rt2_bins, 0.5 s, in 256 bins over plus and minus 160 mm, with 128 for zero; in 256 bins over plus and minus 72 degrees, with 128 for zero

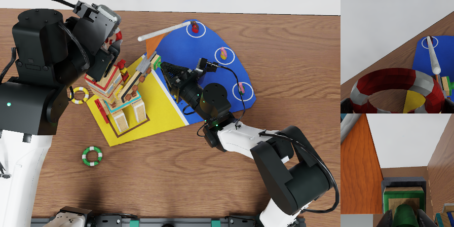R 414 35 197, 73 68 -1, -1 0 -100, 18. L 367 157 403, 81 -34 -47, -50 -83 -27, 60. Camera 15 40 893, 36 -3 -93, 0 -100 3

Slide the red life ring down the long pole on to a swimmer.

0 128 128 128 128 128 128 215 137 109 102 129 133 123 205
